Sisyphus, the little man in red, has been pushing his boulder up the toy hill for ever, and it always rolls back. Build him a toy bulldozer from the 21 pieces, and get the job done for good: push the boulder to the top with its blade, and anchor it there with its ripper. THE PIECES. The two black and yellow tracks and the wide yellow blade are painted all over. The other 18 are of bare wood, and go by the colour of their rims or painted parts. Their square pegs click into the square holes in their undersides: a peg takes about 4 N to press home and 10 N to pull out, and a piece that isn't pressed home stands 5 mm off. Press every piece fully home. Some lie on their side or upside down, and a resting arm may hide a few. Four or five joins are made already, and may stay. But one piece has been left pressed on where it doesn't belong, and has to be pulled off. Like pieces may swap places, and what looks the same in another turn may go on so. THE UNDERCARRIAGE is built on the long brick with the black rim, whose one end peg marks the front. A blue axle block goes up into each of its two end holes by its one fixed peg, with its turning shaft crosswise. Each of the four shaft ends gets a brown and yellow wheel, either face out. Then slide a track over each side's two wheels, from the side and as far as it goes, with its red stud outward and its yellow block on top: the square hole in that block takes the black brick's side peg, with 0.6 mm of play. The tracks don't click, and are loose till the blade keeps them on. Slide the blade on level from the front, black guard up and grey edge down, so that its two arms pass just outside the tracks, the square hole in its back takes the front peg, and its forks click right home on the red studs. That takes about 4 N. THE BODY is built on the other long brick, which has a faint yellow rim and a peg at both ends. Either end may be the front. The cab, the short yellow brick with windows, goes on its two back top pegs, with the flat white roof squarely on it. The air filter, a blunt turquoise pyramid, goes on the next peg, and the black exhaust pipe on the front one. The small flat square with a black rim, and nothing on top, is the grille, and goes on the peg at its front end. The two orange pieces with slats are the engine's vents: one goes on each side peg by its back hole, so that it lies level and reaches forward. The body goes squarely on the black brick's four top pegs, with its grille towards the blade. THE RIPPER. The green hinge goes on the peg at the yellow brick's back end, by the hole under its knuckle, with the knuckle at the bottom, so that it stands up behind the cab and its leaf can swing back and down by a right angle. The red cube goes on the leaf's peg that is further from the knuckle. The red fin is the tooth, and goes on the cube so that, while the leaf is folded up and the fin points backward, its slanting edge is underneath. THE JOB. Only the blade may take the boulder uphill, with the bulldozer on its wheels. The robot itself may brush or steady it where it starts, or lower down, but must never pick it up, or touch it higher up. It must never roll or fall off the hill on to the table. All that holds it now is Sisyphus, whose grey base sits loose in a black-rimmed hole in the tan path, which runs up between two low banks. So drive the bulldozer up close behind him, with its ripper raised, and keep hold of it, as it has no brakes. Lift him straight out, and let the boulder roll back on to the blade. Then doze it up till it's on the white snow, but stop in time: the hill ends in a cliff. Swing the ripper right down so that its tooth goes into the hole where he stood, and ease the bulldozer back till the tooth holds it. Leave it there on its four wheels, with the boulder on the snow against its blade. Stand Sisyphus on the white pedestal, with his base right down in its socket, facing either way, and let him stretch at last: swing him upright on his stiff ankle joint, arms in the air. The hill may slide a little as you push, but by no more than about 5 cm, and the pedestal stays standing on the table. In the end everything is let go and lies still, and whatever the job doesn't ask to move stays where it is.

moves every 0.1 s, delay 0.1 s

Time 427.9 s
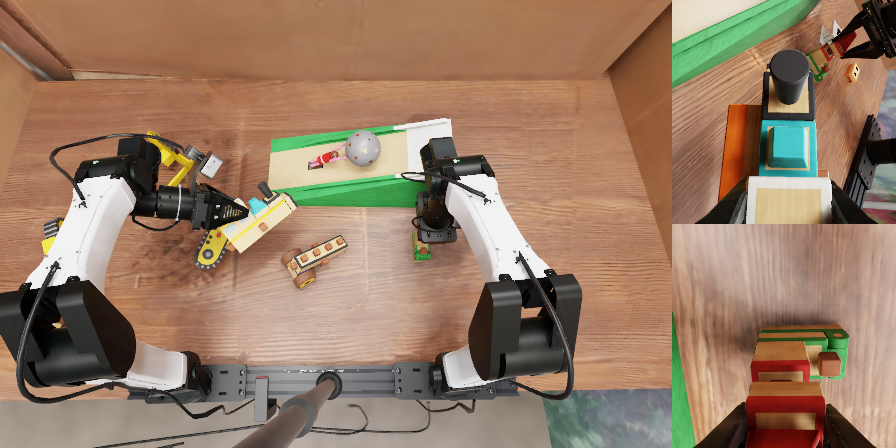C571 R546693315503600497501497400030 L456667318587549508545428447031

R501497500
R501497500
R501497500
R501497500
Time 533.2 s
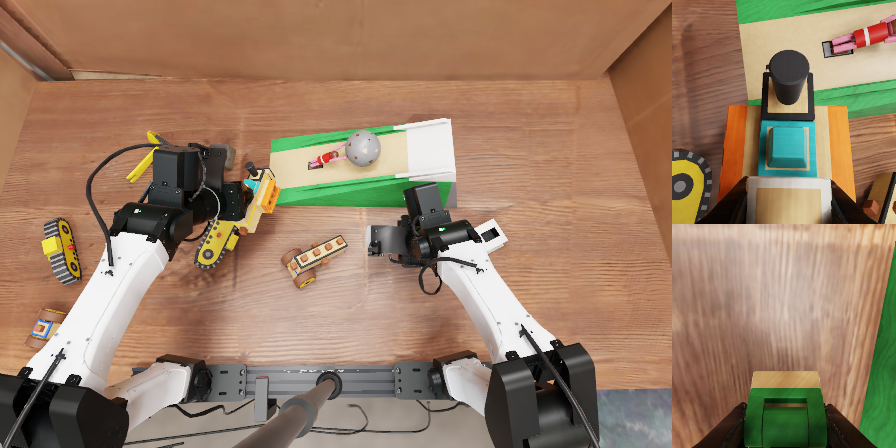C571 R536698312492594532502468595031 L453672330534577554594470484031

R491494494502520520490 L491485512513473501490
R491494494502519520490 L492487515513473499490
R491494493501519521490 L494493519513473498490
R491493493501519521490 L495498520513474497490
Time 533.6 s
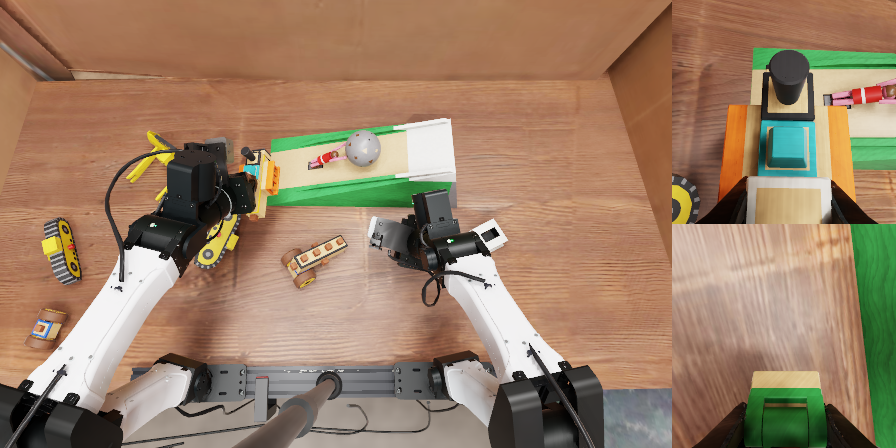C571 R533696312482591538525467591031 L455668335524567570595468498031

R490493493500518521490 L496502520512474495490
R490493493500517522490 L496509518510475494490
R490492493500517522490 L496508514509475493490
R490492493499516523490 L496503512510476492490
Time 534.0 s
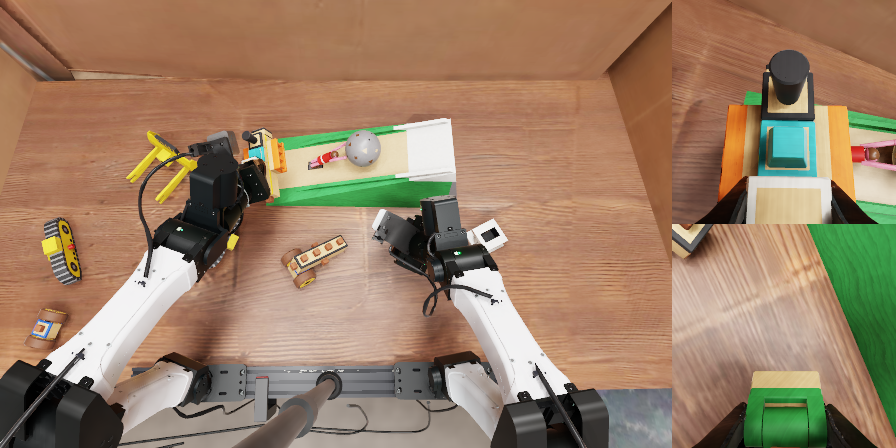C571 R531693312472585544546471584031 L459666342516554582591459509031

R490491493498516523490 L496499509512476490490
R490491492497515523490 L495498507512477490490
R492494492498511517490 L491502502508481493490
R493494492498510517490 L491502500507482493490
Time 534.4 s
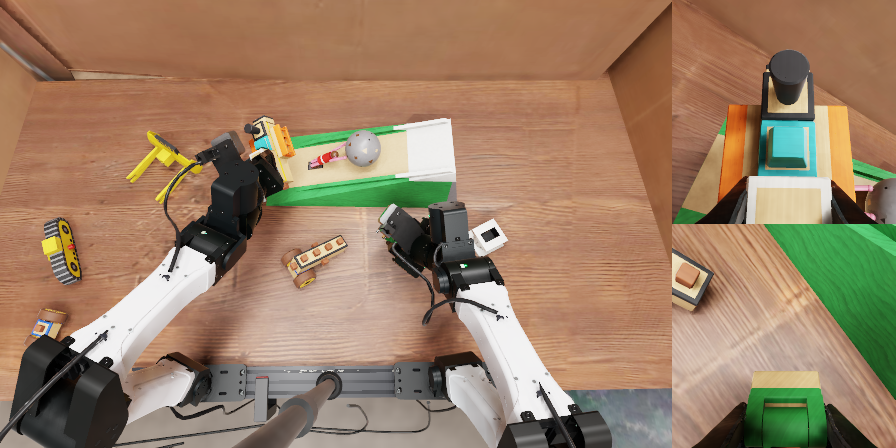C571 R528690312462578550562482576031 L463665346509542590583447517031

R494495492498510517490 L492500500508483493490
R494495492498509516490 L494499500508484493490
R494494492497508516490 L493500498507485492490
R494494492497508516490 L493501497507485492490
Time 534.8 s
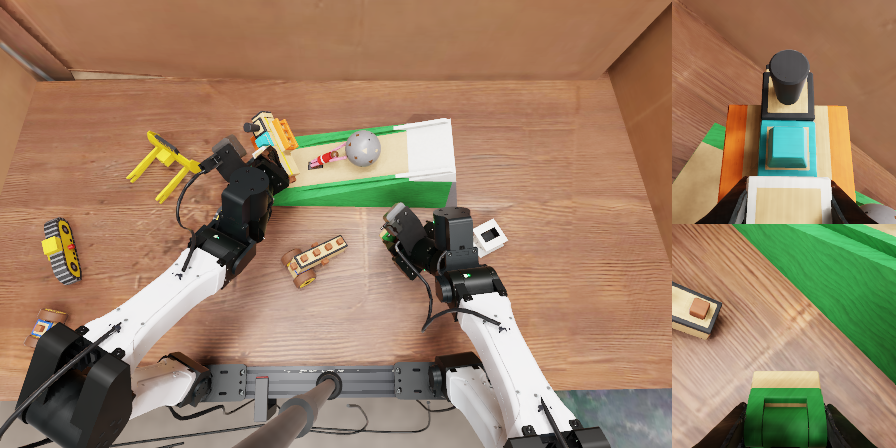C571 R526688311456573553571492570031 L464664347504534594576438520031

R494493492497508517490 L494500496508485491490
R495496493498506513490 L493502496505487494490
R497498494498504509490 L490504496503489497490
R498501494499502505490 L488503496502490499490
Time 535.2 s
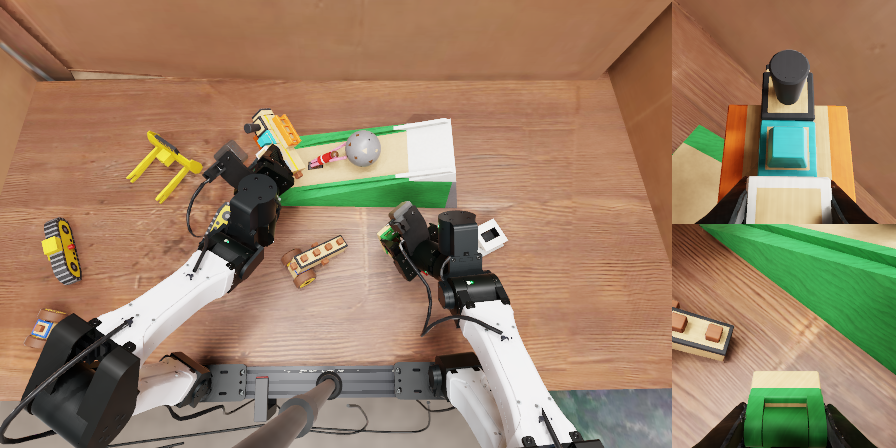C571 R525686310451568555575502566031 L466663347501528596569430520031

R499501494499502504490 L489503496501492500490
R500501495500501503490 L491503496501493501490
R500501495 L491502496501493501490
R500501495 L491502496501493501490
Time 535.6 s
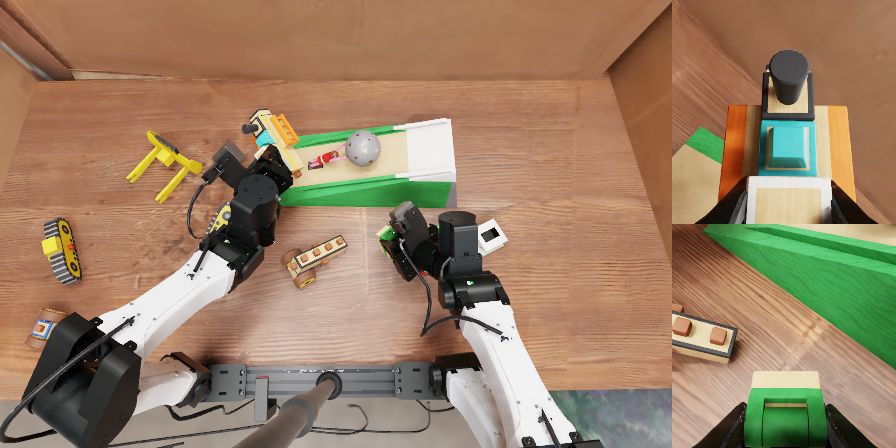C571 R524686310450567554576504565031 L465663347499528596567429521031

R500501495 L492502496501493501490
R500501495 L492502496501493501490
R500501495 L492502497501494501490
R500501497 L492502497501494501490
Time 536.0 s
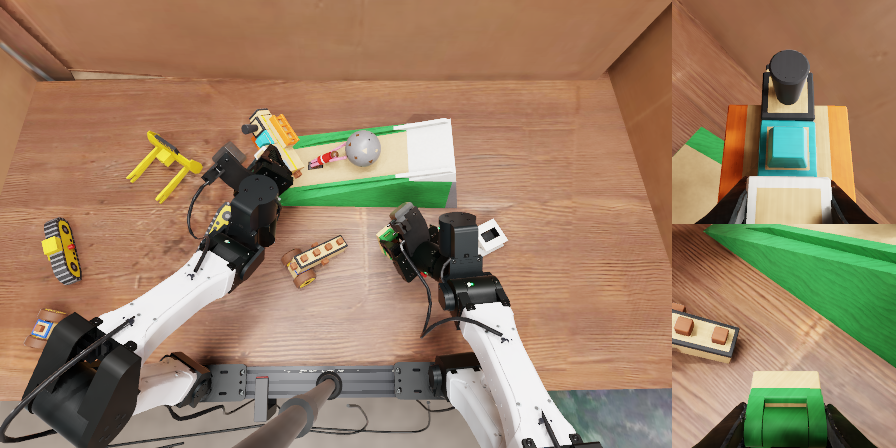C571 R524686310449567554576505565031 L465663347499528596567429521031

R500501497 L492502497501494501490
R501501497 L492503497501494501490
R501501497 L492502497501494501490
R500501497 L492503497501494501490
R500501497 L492502497501494501490
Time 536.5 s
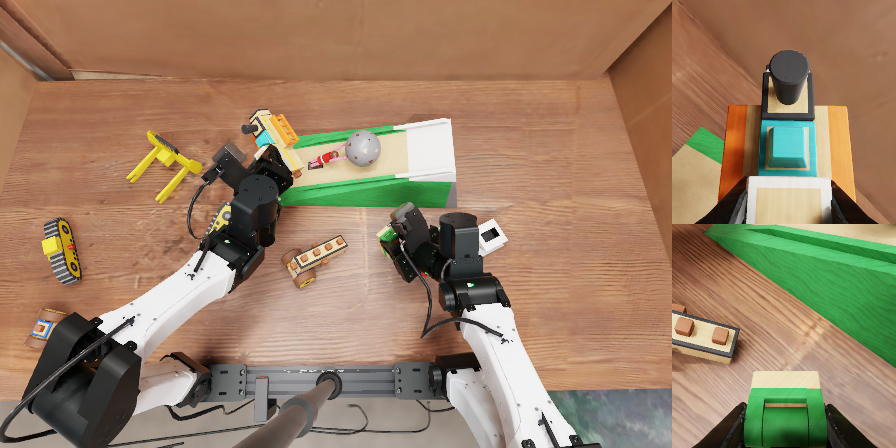C571 R524686310449567555576505565031 L465663347499528596567429521031

R500501497 L492503497501494501490
R500501497 L492503497501494501490
R500501497 L492503497501494501490
R500501497 L492503497501494501490
R500501498 L492503497501494501490
L492502497500494501490
L494501498500495501490
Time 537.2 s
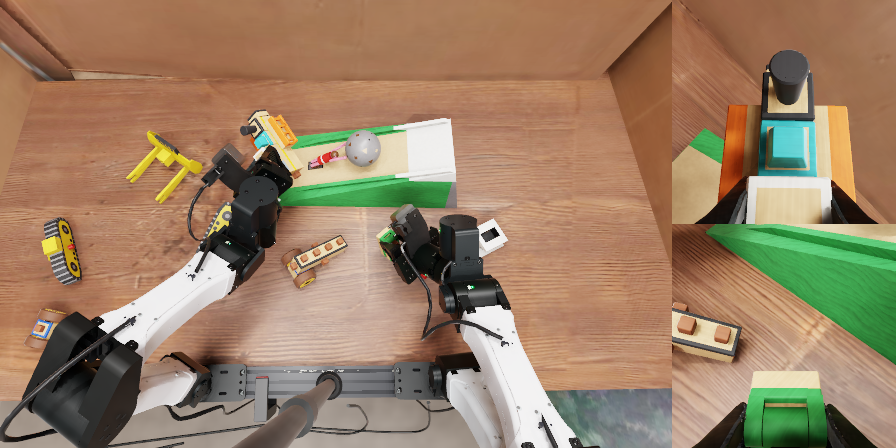C571 R524686309449566555576505565031 L464663347497527596567429523031

L496499499501497501490
L497500499
L498500499
hold
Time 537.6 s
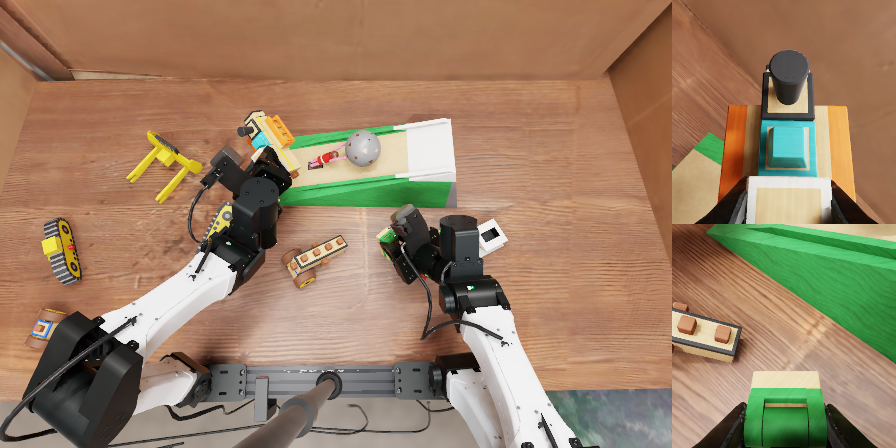C571 R524686309449566555576506564031 L463663347494527596567429524031

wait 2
R498496499499503507490 L501498498504496495490
R495491497498506513490 L504496497508493490490
R491489501495508519490 L505497494509491486490
R487489505493508521490 L503500493509490484490
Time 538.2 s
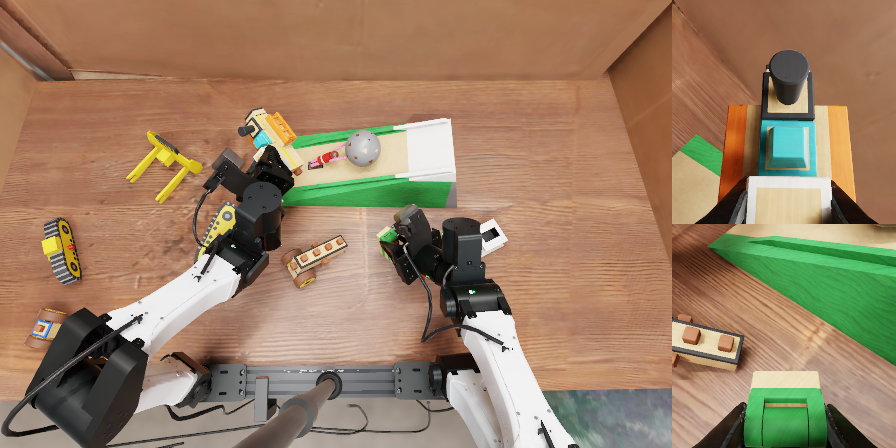C571 R524685309446562558578510562031 L465662346493521598561424521031

R485487512491507523490 L501500492509489483490
R484488516488507523490 L500500491509489482490
R482485519488506524490 L499501489509490482490
R482479522489505524490 L498501488509490482490
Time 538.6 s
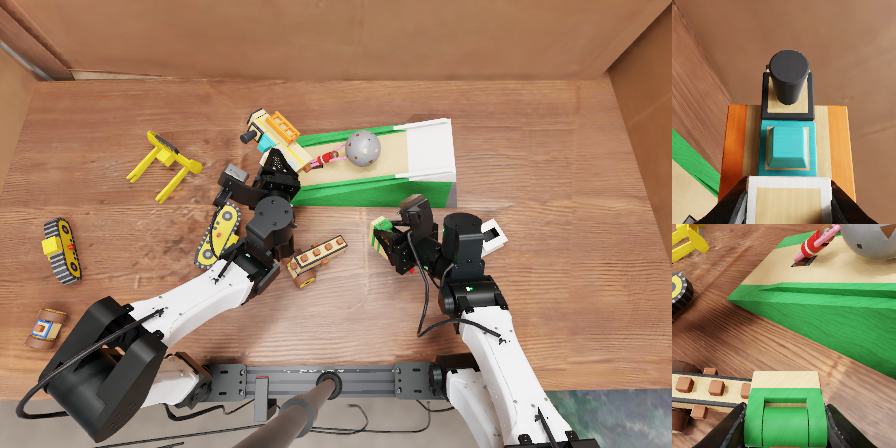C571 R520680314438551560578530555031 L468660344487511599545412515031

R481474522490504525490 L497502487508491482490
R480471523490502525490 L497502487508491481490
R479472521489501524490 L497503486508492481490
R479475519488500524490 L497504486508492481490
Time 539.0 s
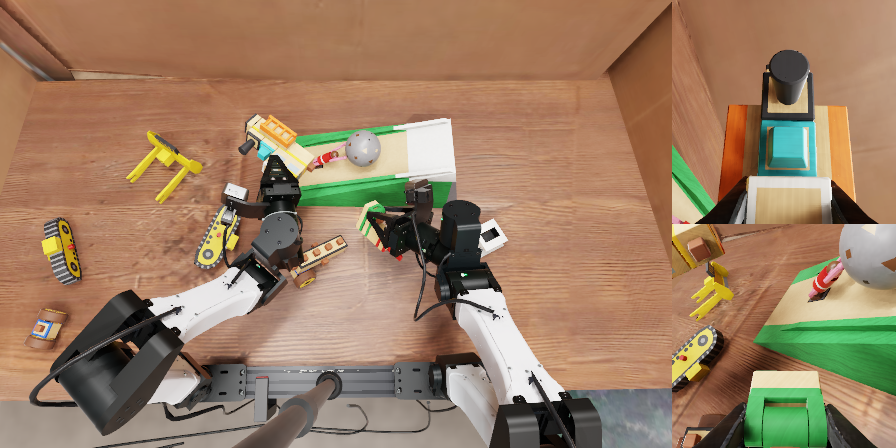C571 R515675321430539560570553548031 L468659340481503598525403508031

R479476516488498523490 L497505487507493483490
R478478514486497523490 L497505488506494484490
R477479513486496523490 L497505489505495487490
R477480512485495522490 L498505491504496489490
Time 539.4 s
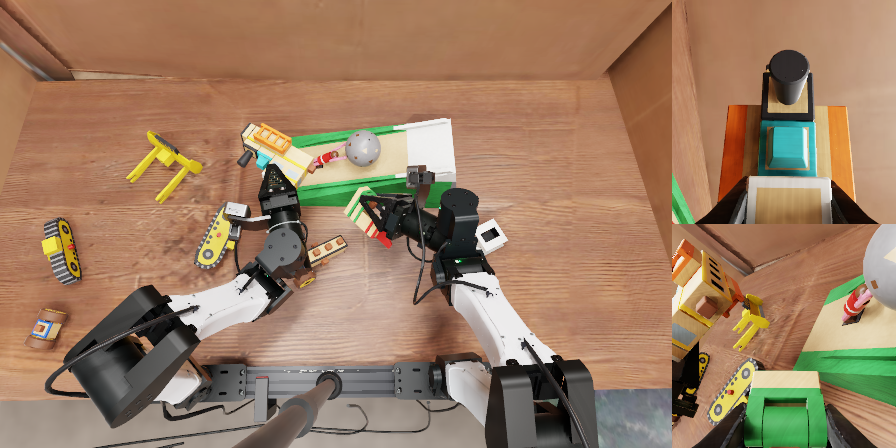C571 R511669326422527557556572542031 L468660335474498597506400500031

R478483510484494521490 L498510493500497494490
R479483510483493521490 L498516495497498499490
R479484508483492520490 L499513497
R479486507482491519490 L500510499
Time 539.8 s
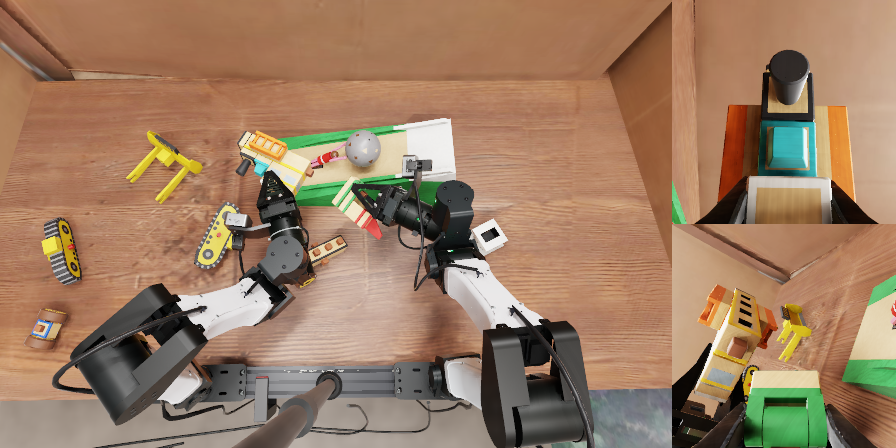C571 R506665329415515551536587534031 L467662333470498595500400498031

R479489505481490518490 L501505500
R480490505481489517490 L502504500
R481493503480488516490 L502504500
R481494502479487515490 L502504500
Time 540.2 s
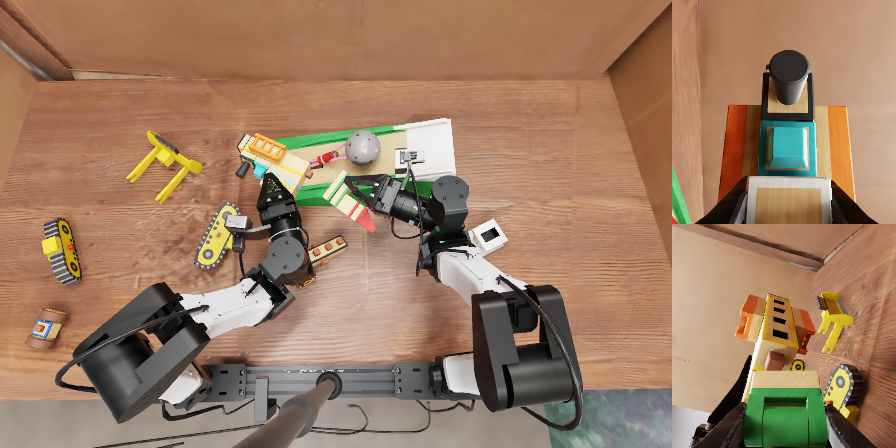C571 R502662330409505542516596523031 L467663333469499595500400499031

R479497502480487512490 L502504500
R478498503482488510490 L502504501
R478498505487492506490 L502503501
R480498507491495504490 L502502501
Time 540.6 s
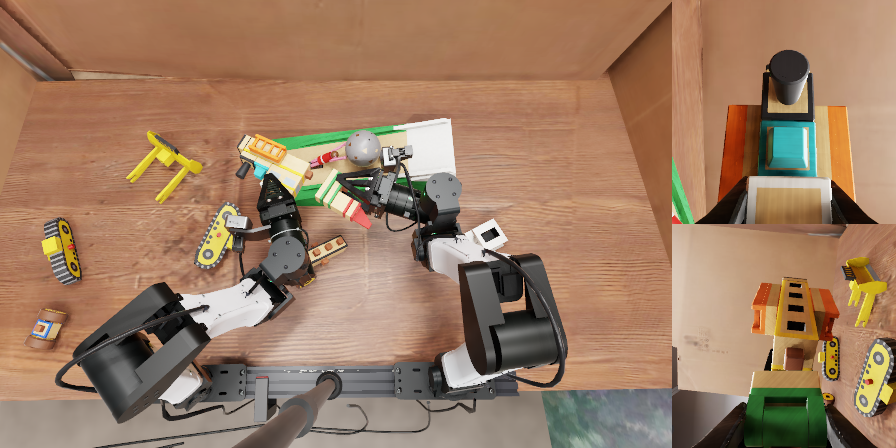C571 R497661330405499530501600507031 L467663333469499595500400499031

R484496508496498502490 L502501501
R487497509 L502501500
R488497510 L502501501
R490500508500500500490 L502501501
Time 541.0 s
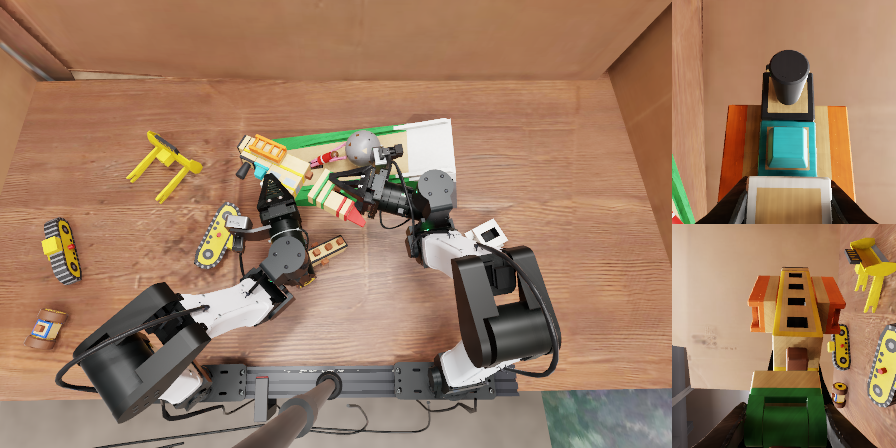C571 R494661330404498527498600501031 L467663333469499595500400499031

R492503506499500500490 L502501501
R494505505498501500490
R494507504
R494506504
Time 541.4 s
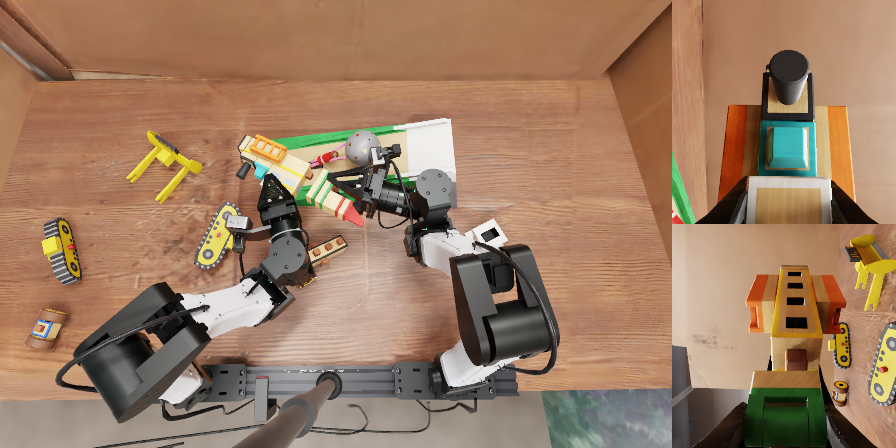C571 R493661330403498526498600500031 L467663333469500595500400500031

R494506504
R494506504
R494505504
R496503504
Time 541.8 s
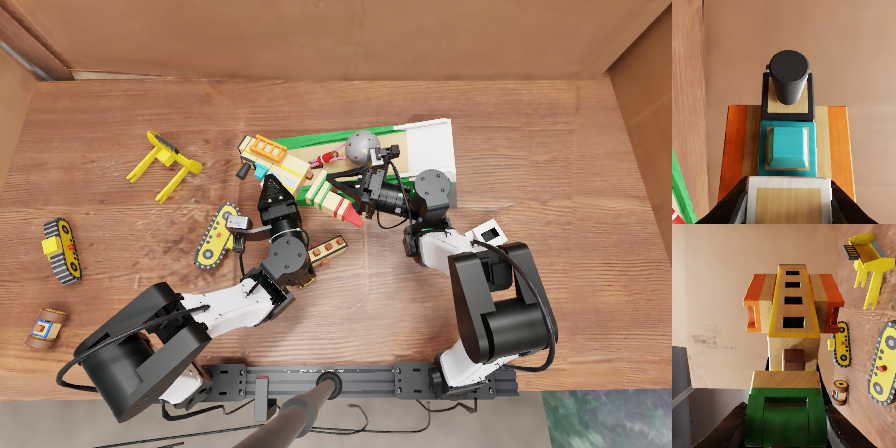C571 R493662330403499526498600499031 L467664333469500595500400500031

R497502504
R497502504
R497502504
R497502504
R497502504
R498501504
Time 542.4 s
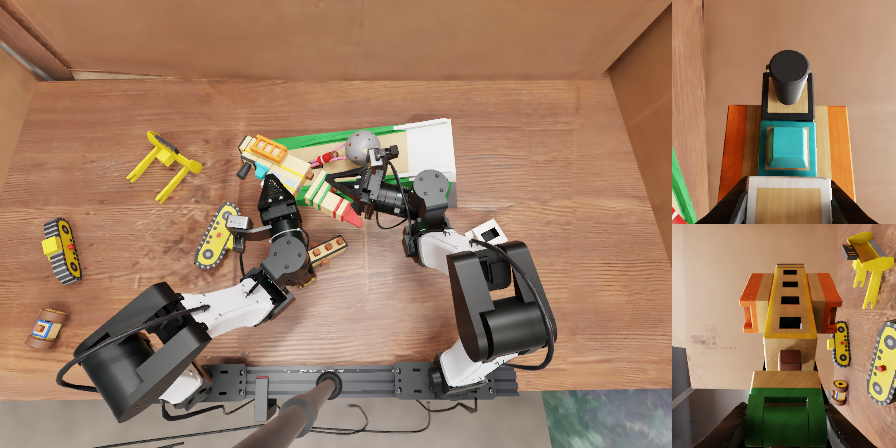C571 R492663330403499526498600498031 L467664333470500595501400500031

R499500503
R499499503
R499499502
R499499502
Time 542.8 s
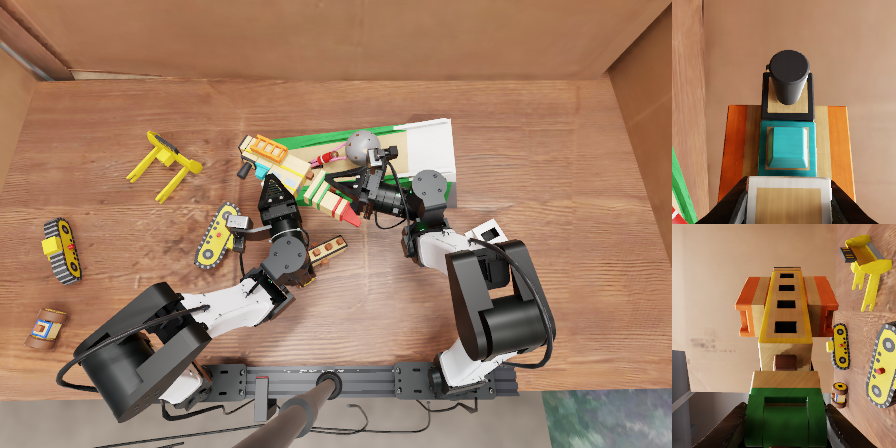C571 R492663330404499527498600498031 L467664333470500595501400500031

R499498502
R499498501
R499498501
R499498501
R499498501
R499498501
R498498502501498499490
R498498502501496498490
R496497502502496498490
R496496502504496499490
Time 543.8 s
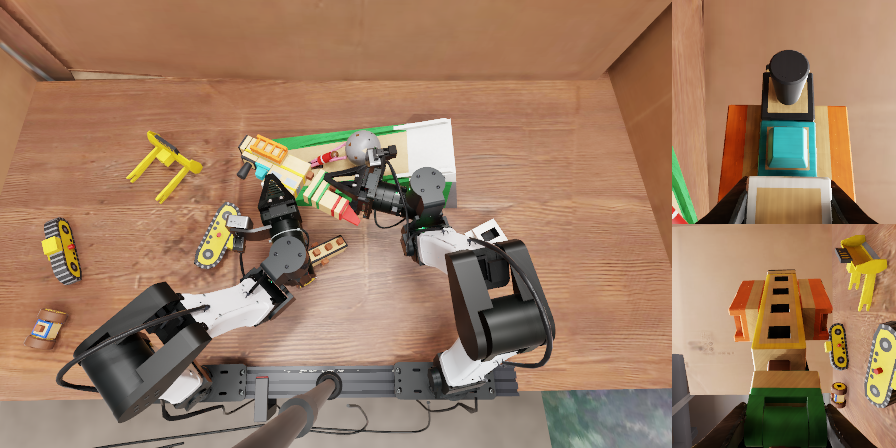C571 R492664331404501527499600496031 L467664333470500595501400500031

R496496500503497500490
R496498500502497500490
R497498499502497500490
R498497500
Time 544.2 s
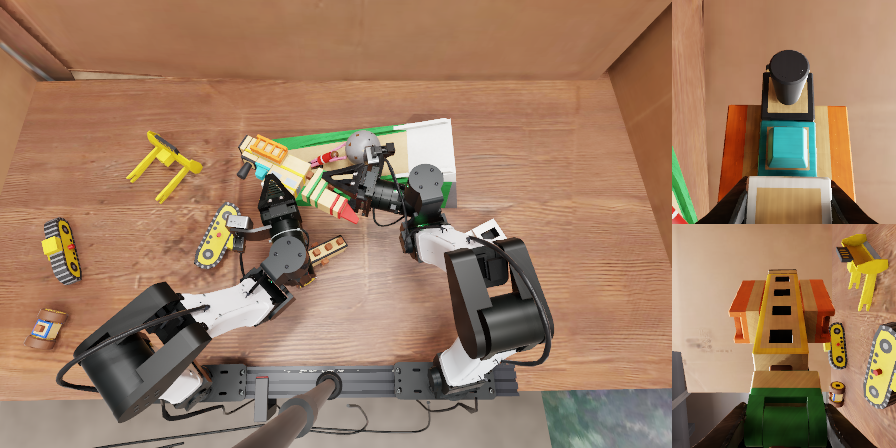C571 R491664332403501526500600497031 L467664333470500595501400500031

R498496499502498500490
R498495499502498500490
R498495499502498500490
R499495500502498500490
R499496500
R499495500502498500490
R499496500
R499495500502498500490
R499496500
R499496500
R499496499
R499496499
R499496500
R499495499502498500490 L500500500
R499495499502498500490 L500501500
R499495498502497500490
R499494498502497500490 L501501500500501501490
R499494498502497500490 L501500500
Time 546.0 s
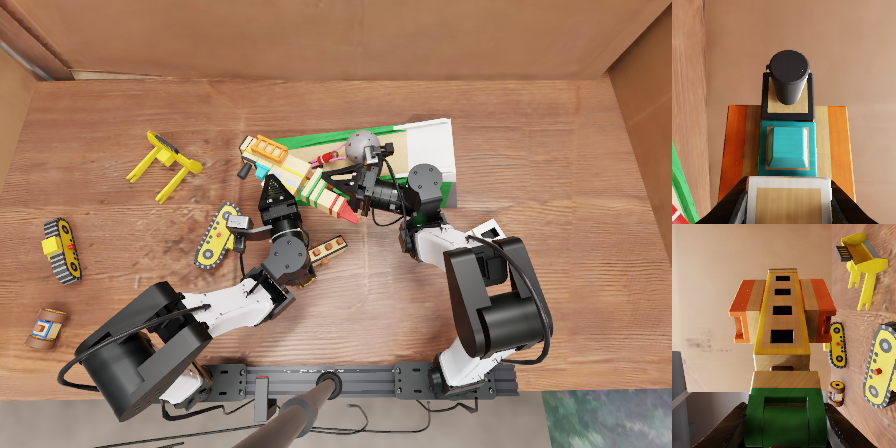C571 R491664332403501525500600497031 L467664333470500595501400500031

R499494499502498500490 L502500500
R499494499 L502500501500502500490
R499494500 L503500501
R499494500 L503499501
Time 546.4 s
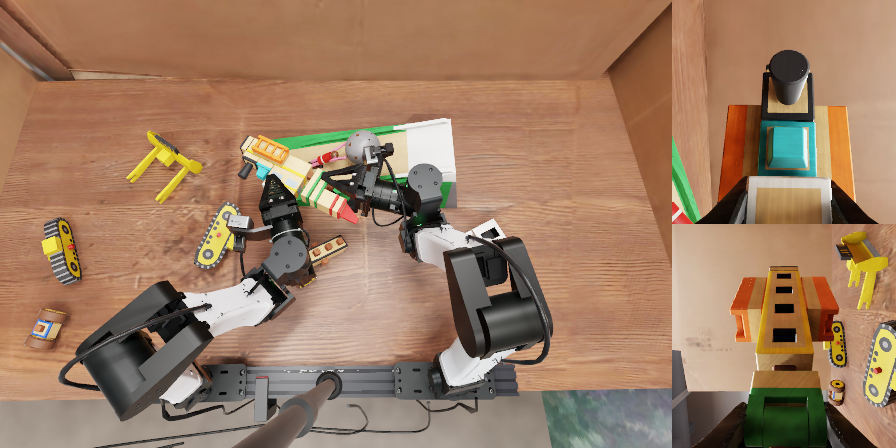C571 R491664332403501525500600497031 L467664333471500596501400501031

R499494501 L503498501500502500490
R500494501502499501490 L503499501
R500494502 L503499501500503500490
R499494501 L504499501
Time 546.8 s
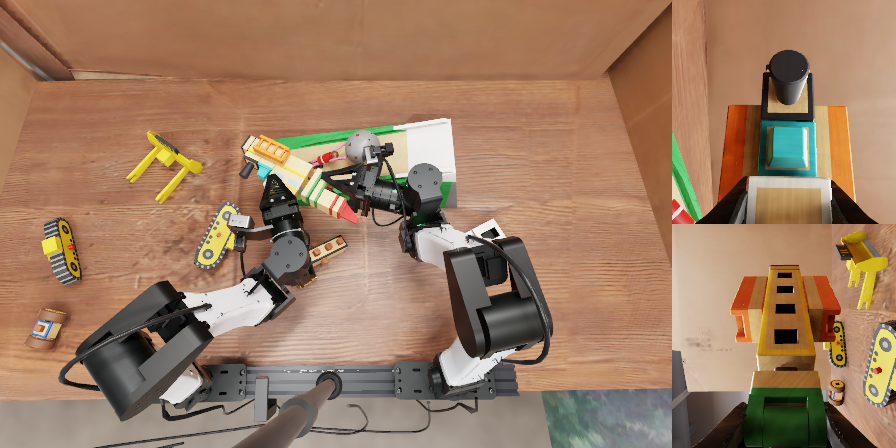C571 R491664332403501525500600497031 L468665333472500596501400501031

R499495499 L504498501
R499495499 L503497500
R499495498502498500490 L503497500501502500490
R499495499 L502498500
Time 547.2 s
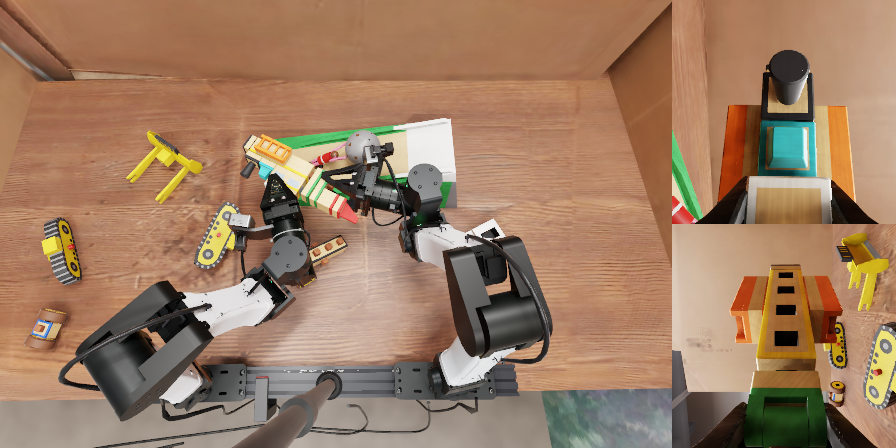C571 R491664332403501525500600497031 L468665333473500596501400501031

R499494500501499501490 L502499500500502501490
R499494500
R500495500 L501498500
R499495499
R499495499
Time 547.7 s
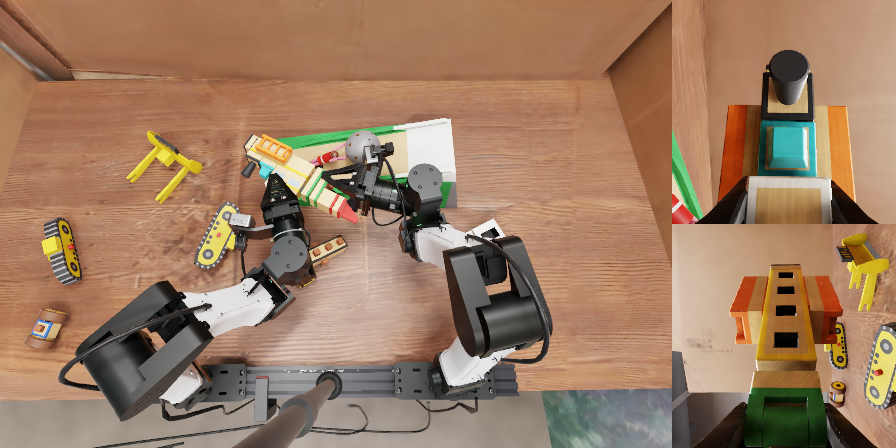C571 R491664332403500525500600497031 L469665333473500596501400501031

R499495499
R499495499
R499495499
R499495499
R499495499
R499496499
R499496499
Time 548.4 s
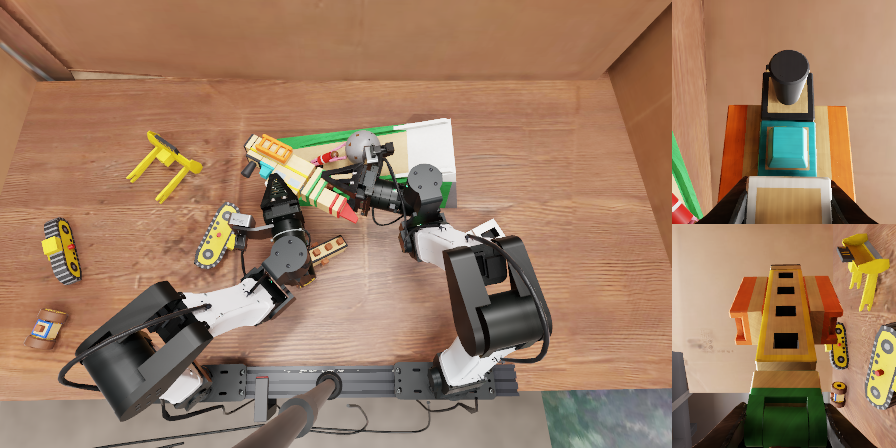C571 R491664332403500525499600497031 L469664333474500596501400501031

R499496499
R499496499
R499496499
R499496499
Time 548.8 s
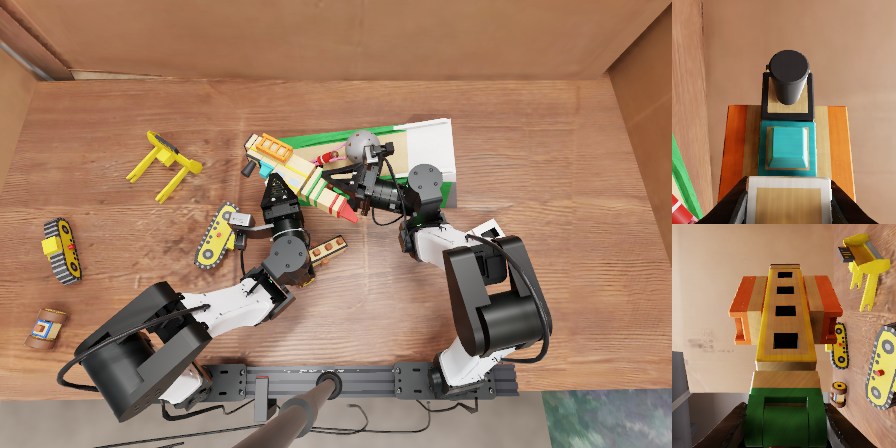C571 R491664332403500525499600497031 L469664333474500597502400501031

R499496499
R499496499
R499497499
R500497499
R500498499
R500498499
R500498499
R500498499
R500498499
R500498499
R500498499
R500498499
R500498499
hold
R498498501501500499490 L508501499500503500490
R496497502502501500490 L514501499500507500490
R495497503502503500490 L521500498500510500490
